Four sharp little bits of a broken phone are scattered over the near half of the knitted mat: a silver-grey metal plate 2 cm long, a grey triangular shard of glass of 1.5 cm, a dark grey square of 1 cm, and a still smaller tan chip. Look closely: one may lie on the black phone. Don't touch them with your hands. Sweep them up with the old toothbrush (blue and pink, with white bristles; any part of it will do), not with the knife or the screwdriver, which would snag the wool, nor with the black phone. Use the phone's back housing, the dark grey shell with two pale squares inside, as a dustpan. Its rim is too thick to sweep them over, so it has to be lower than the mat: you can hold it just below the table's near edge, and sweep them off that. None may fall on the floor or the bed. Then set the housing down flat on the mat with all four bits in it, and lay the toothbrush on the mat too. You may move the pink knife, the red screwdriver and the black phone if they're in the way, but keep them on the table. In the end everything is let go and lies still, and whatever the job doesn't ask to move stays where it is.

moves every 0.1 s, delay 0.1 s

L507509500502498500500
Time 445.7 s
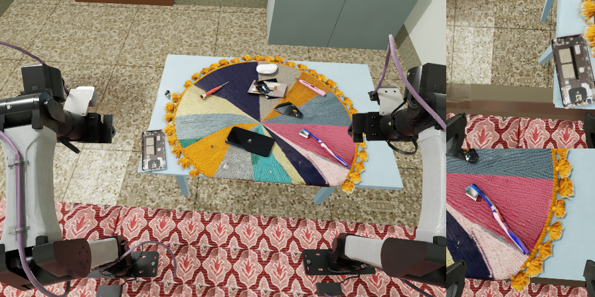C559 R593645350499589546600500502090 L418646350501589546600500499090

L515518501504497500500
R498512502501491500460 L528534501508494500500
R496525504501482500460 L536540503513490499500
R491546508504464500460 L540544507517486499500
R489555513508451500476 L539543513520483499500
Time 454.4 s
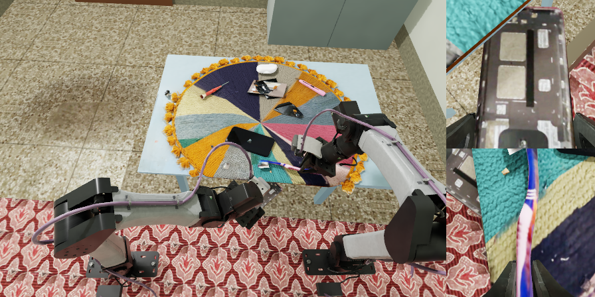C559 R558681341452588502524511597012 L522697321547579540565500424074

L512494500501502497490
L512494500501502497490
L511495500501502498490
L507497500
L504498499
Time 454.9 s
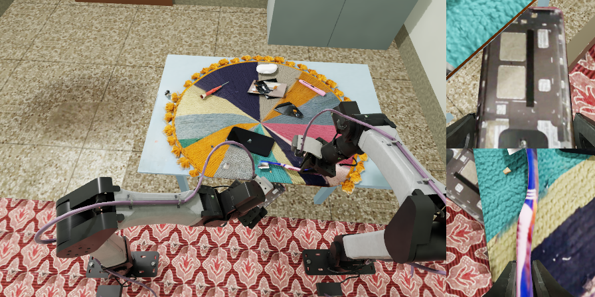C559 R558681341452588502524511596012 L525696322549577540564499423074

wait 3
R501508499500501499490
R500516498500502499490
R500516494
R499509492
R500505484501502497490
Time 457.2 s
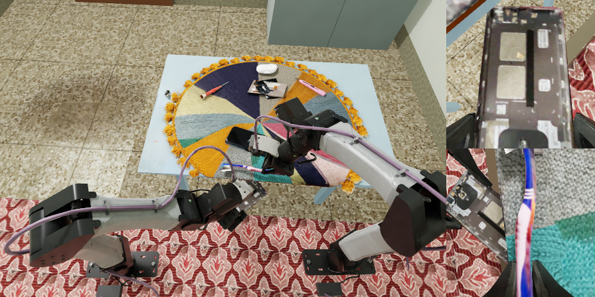C559 R527680343453588497521515597012 L506700321548578540565500424074

R487506524506505500490 L454497500
R492500518506504500490 L455499499
R496495515506504500490 L461497497
R497495513506503500490 L466496496499503502490
R497495512505503500490 L477500494498503502490
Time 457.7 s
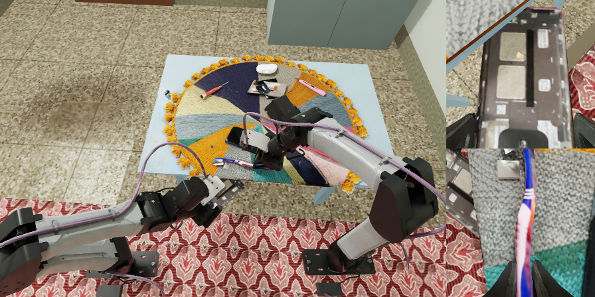C559 R524682345453588498524515596012 L491695323550575543566500425074

R497495512505502500490 L485506494498503503490
R498495510505502501490 L492508494498502502490
R498496508504501501490 L494508496
R499498504 L494507496
L495506497
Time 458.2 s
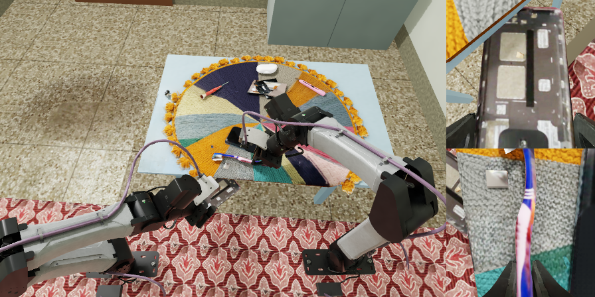C559 R523681349453588503526510596012 L489695322549577541564500423074

L496504498
L498501499
hold
hold
hold
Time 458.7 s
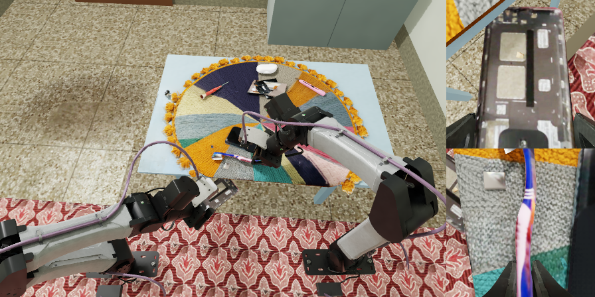C559 R523681349453588504526510596012 L487696321549577540564499423074

hold
R500507498499501499490
R500515497499503498490
R499515493499503498490
R499514488499502498490
R499508482
R500508475498501498490
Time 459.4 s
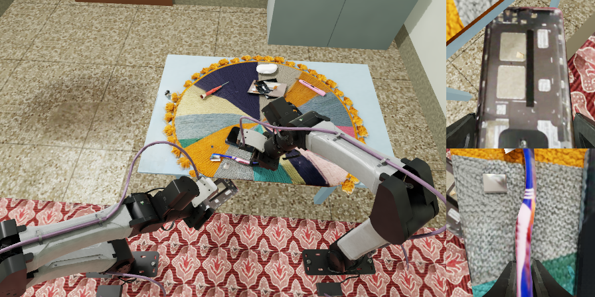C559 R521683347452587506527509596012 L487696321549577540564499423074

R500508469497501497490
R500508466497502497490
R499508465497502497490
R499508464497502497490
R500508468497503497490
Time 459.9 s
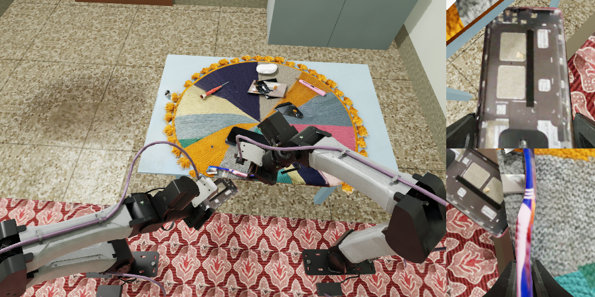C559 R519683335452587504525509596012 L487696321549577540564499423074

R501508471498503497490
R502495479498504497490
R501479486499504498490
R497477514500510499490 L498503502
R492480538500514499490 L496506504
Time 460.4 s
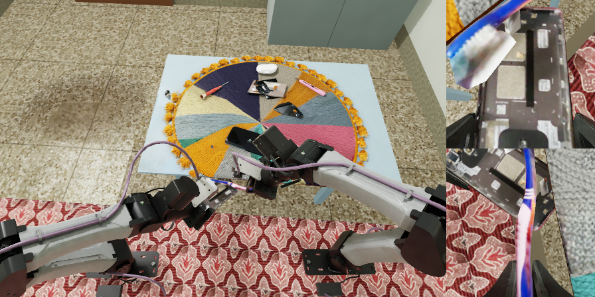C559 R517680327453588505528510596012 L487696321549577540564499423074

R489491559499519498490 L492506506
R490502569498521497490 L491504507
R492507562498519497490 L491501508
R493506554499516498490 L491499508501503499490
R494509540500511499490 L491498507501504499490
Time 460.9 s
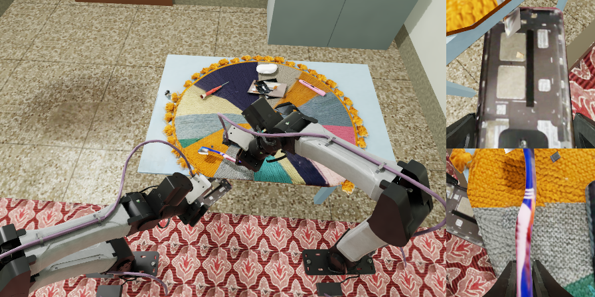C559 R510677349456589514547510588012 L482699325547577542567500425074

R496514531501508500490 L492497506500504499490
R500513518501505499490 L494495504500504500490
R501509512501503500490 L495493501499504500490
R501506508 L498494499499504500490
R502506507 L501494498499504500490
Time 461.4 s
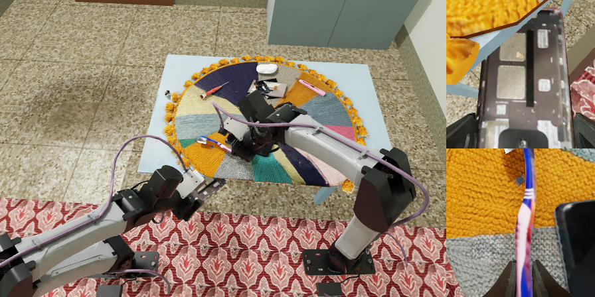C559 R509680356457588517552509585012 L478698328548577542566500425074

R502506506 L503494497500504500490
R503507505 L504494498500503499490
R503507504 L504493499
R502506502 L504493499
R501504500 L504493499
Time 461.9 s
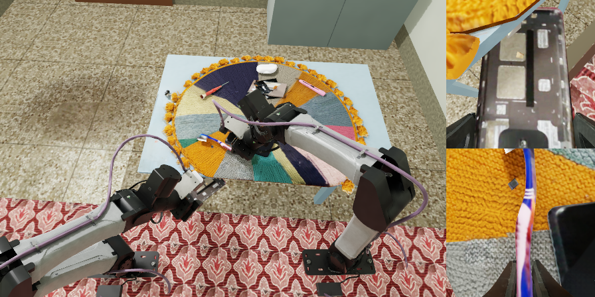C559 R509680357456588518553509584012 L478698327549577541565500424074

R501503499 L503494500
R501502499 L503495501
R501502499 L503496501
L503496502
L503496502
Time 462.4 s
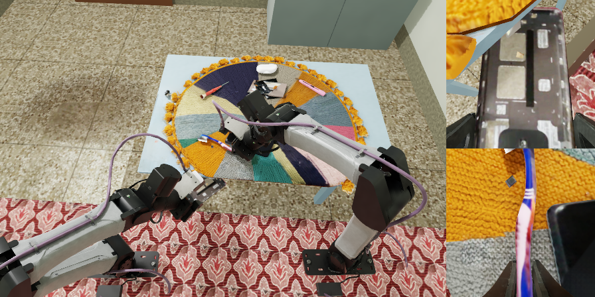C559 R509681357457589517553509584012 L478697326549578540564499423074

L503496503
L503496502
L503496502
L502496502
L502496503
L502496503
R501508501499500499490 L502496502
R502516501 L503496502
R503515500499497498490 L503496502
R503510498500493499490 L502496502
R507508491499486498490 L502497502
R509507486498480497490 L502497502
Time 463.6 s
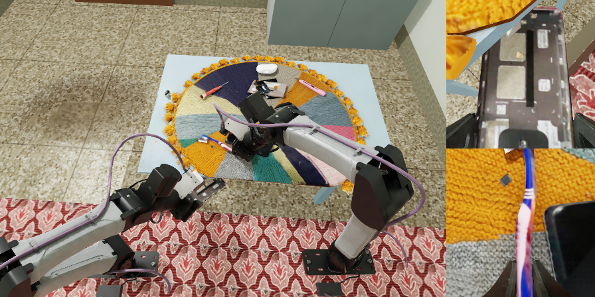C559 R510683358456588518550508586012 L478697326549578540564499423074

R509507479497474497490 L502497502
R508507472497470497490 L502497502
R507507466496469497490 L502497502
R507507462495469496490 L502497502
R507507457494474496490 L502497502
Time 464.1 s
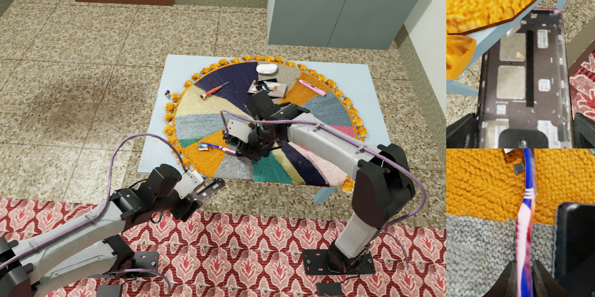C559 R511684356452588508525504597012 L478697326549578540564499423074

R508507452494479496490 L502497502
R508507445493486495490 L502497502
R508506440493490495490 L502497502
R507505443493493495490 L502497502
R509506449494496495490 L502497502
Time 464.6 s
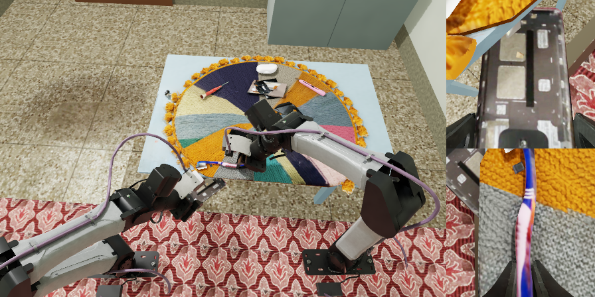C559 R512684342451587500508504600012 L478697326549578540564499423074

R511492461494500495490 L502497502
R513478470495502495490 L502497502
R529474500496513496490 L502502502
R542473526499522498490 L502506502
R555476547500530498490 L501509493
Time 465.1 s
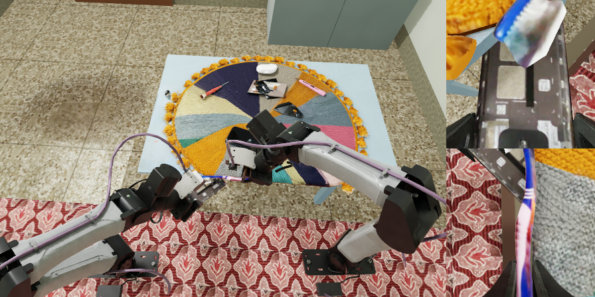C559 R518681338455589500516508598012 L478697327549578540564499423074

R560481555500533498490 L499511485
R552485549500529498490 L496511471
R544490542499524499490 L488514460498498502490
R530502529498515499490 L480523452493497507490
R520508519498508499490 L476522453493495510490
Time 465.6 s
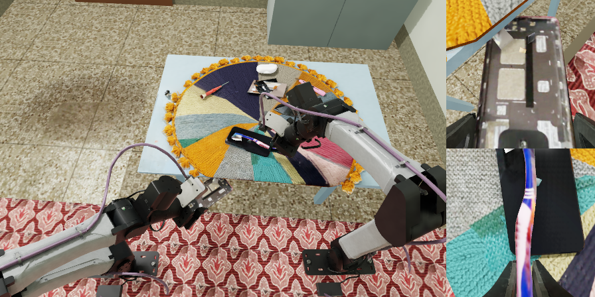C559 R540678360461590518553507584012 L483692317559569542560497420074

R509505509499503500490 L477508469494494512490
R502500505 L473501483493491516490
R499498501 L472493498493489520490
R499498500 L473494499493490522490
R499498500 L484512507491486526490
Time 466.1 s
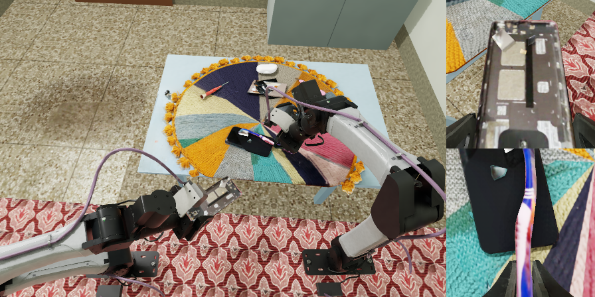C559 R541679362462591518556507583012 L488670310568560543559491420074

R499498499 L494527517489481528490
R499498499 L503543529488474528490
R499498499 L506548534488471526490
R499498499 L507544536489469522490
R499498499 L508535538491467519490
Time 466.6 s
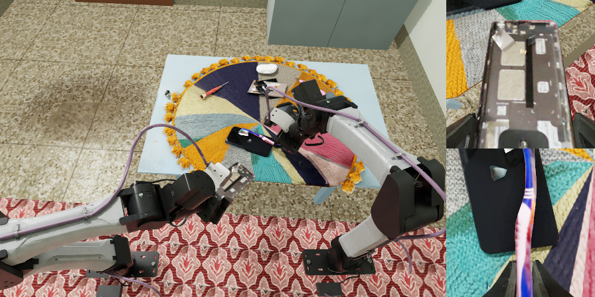C559 R541679362462591518556507583011 L502670321549573548576490436074

R499498499 L503534535492471517490
R499498499 L496541529493475518490
R499498499 L481551521494481519490
R499498499 L474556515494487520490
R499498500 L470553509495491520490
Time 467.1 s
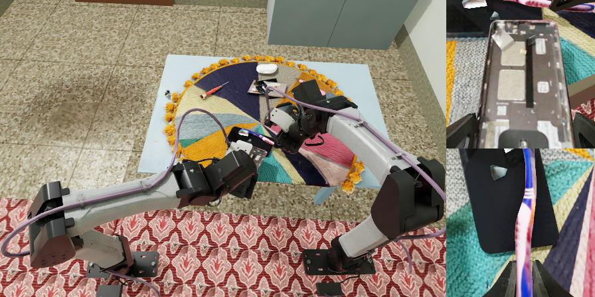C559 R541679362462591518556507583011 L514672334539575554589485457074

R499498500 L469549506495494520490
L469548502495495521490
L468547501495496521490
L467546499495496522490
L466545498494497522490
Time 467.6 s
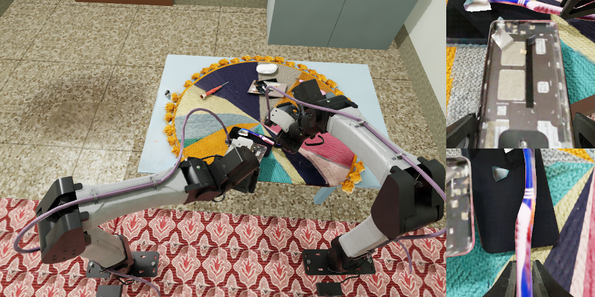C559 R541679362461590518555508583011 L515674338538574556590484459074

L466544496494497522490
L466544496494497522490
L466543494494498522490
L466542494494498522490
L466542494494498522490
L466542494494497521490
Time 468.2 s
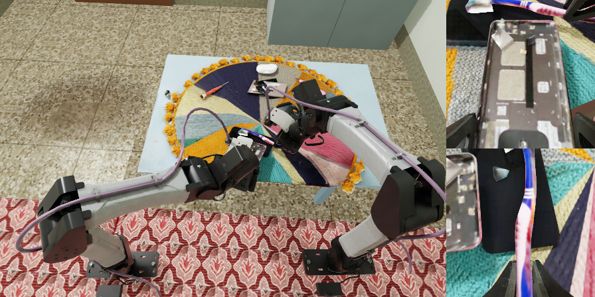C559 R541679362461590518555508583011 L515675339537574556590485460074

L467540493494498521490
L468534492495498518490
L473525492496499515490
L475524490494499513490
L478521489493500512490
